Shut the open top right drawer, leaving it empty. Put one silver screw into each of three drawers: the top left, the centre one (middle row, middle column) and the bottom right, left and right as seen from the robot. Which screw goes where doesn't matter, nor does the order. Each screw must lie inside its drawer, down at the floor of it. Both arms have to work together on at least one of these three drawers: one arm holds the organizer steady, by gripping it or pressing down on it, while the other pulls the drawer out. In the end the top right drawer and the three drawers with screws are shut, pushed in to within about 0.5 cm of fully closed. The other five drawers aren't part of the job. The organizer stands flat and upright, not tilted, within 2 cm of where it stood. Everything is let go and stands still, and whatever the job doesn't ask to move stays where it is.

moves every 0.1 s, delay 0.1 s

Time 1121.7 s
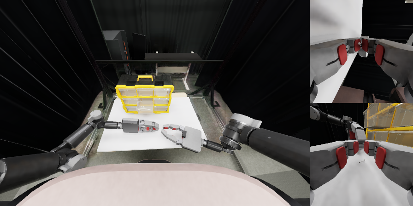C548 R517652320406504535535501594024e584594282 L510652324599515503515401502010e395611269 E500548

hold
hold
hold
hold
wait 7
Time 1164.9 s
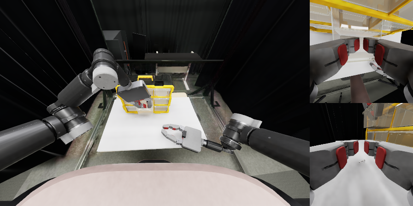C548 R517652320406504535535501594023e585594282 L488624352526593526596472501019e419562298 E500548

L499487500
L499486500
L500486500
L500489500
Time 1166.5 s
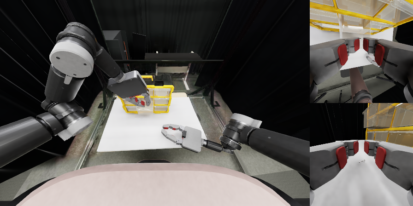C548 R517652320406504535535501594023e585594282 L487609343530592526595469499019e420557298 E500548

L500501489
L500501490
L500501491
L500501492
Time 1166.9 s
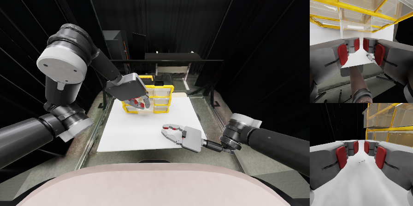C548 R517652320406504535535501594024e585594282 L486609340530592527595470500019e420559298 E500548

L500501492
L500500494
L500502495
L500504496501499499500
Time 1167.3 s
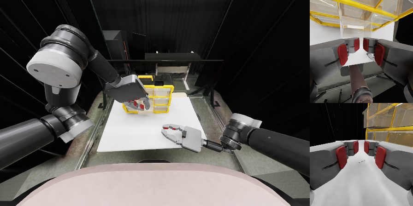C548 R517652320406504535535501594023e585594282 L486609337530592526595469499019e421560298 E500548

L500505496
L499504497
L499503497501499500500
L499503497
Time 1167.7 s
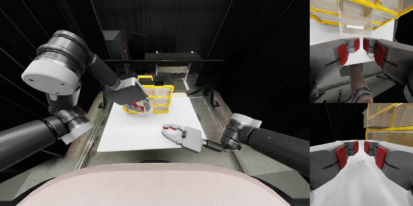C548 R517652320406504535535501594024e585594282 L486610335530591527595469500019e421563298 E500548

L500504497501500499500
L500503498
L500503498
L500502499
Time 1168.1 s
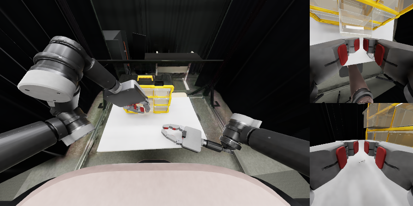C548 R517652320406504535535501594023e585594282 L486611334531591529595468500019e420565298 E500548

L500503499501500500500
L500503498
L499502498501499500500
L499502498
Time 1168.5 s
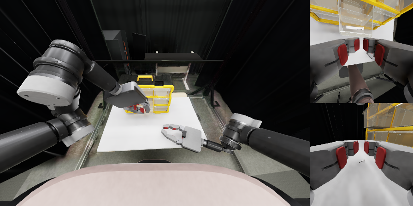C548 R517652320406504535535501594024e585594282 L486612333531590530595468500019e420567297 E500548

L500503498
L500503498501500499500
L499502499
L499502499
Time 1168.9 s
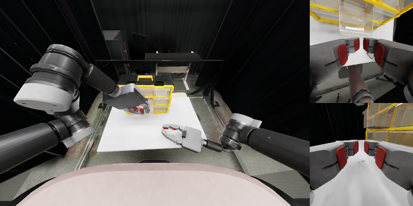C548 R517652320406504535535501594023e585594282 L486613332532590531594467500019e420568297 E500548

L500502499
hold
hold
hold
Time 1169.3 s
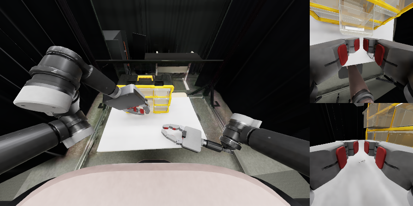C548 R517652320406504535535501594024e585594282 L486613332532590531594467500019e420569297 E500548

hold
hold
hold
hold
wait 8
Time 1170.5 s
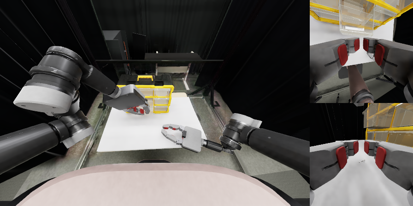C548 R517652320406504535535501594023e585594282 L486613332532590531594467500019e420569297 E500548

hold
hold
hold
hold
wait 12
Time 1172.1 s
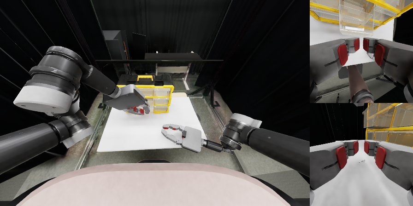C548 R517652320406504535535501594023e585594282 L486613332532590531594467500019e420569297 E500548

hold
hold
hold
hold
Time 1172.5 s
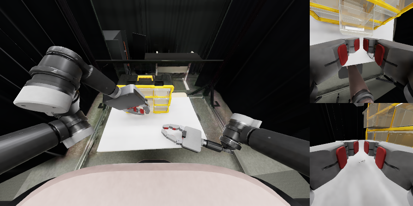C548 R517652320406504535535501594024e585594282 L486613332532590531594467500019e420569297 E500548

hold
hold
hold
hold
hold
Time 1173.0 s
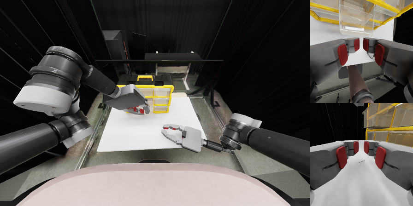C548 R517652320406504535535501594024e585594282 L486613332532590531594467500019e420569297 E500548

hold
hold
hold
hold
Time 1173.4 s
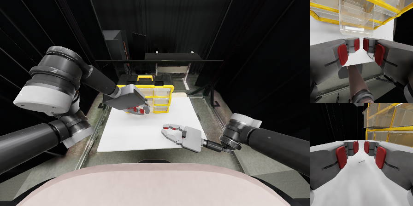C548 R517652320406504535535501594024e585594282 L486613332532590531594467500019e420569297 E500548

hold
hold
hold
hold
hold
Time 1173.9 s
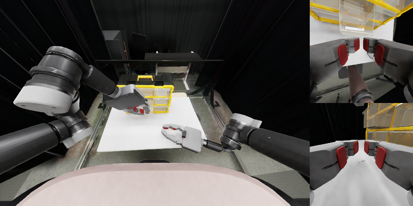C548 R517652320406504535535501594023e585594282 L486613332532590531594467500019e420569297 E500548

hold
hold
hold
hold
hold
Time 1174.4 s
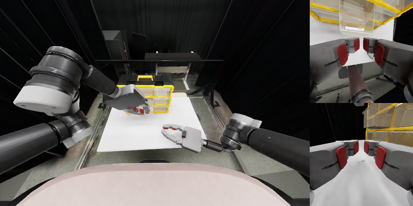C548 R517652320406504535535501594024e585594282 L486613332532590531594467500019e420569297 E500548

hold
hold
hold
hold
hold
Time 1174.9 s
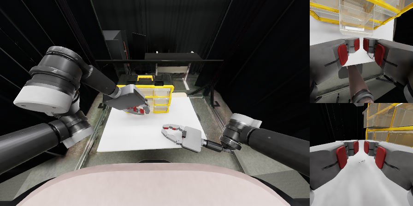C548 R517652320406504535535501594023e585594282 L486613332532590531594467500019e420569297 E500548

hold
hold
hold
hold
hold
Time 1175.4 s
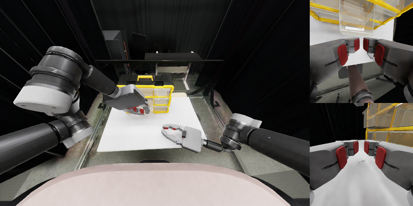C548 R517652320406504535535501594023e585594282 L486613332532590531594467500019e420569297 E500548

hold
hold
hold
hold
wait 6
